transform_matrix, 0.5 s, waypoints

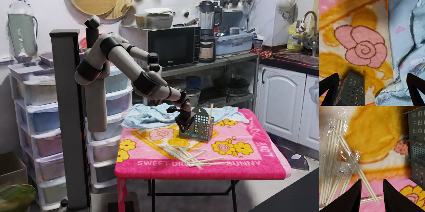R 430 -43 105, 5 25 -97, 74 64 21, 29. L 303 180 189, -1 1 -100, -1 100 1, 89. Camera 37 -1744 871, 14 93 -34, 99 -15 0
right matrix: -0.673 0.738 0.052 0.430 0.724 0.642 0.252 -0.043 0.153 0.207 -0.966 0.105; gripper: 0.029
left matrix: -1.000 -0.011 -0.008 0.303 -0.011 1.000 0.009 0.180 0.008 0.009 -1.000 0.189; gripper: 0.089

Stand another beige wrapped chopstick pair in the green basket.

right matrix: -0.887 0.421 0.191 0.401 0.414 0.907 -0.081 -0.051 -0.207 0.007 -0.978 0.081; gripper: 0.030
left matrix: -1.000 -0.012 -0.008 0.303 -0.012 1.000 0.009 0.180 0.008 0.009 -1.000 0.189
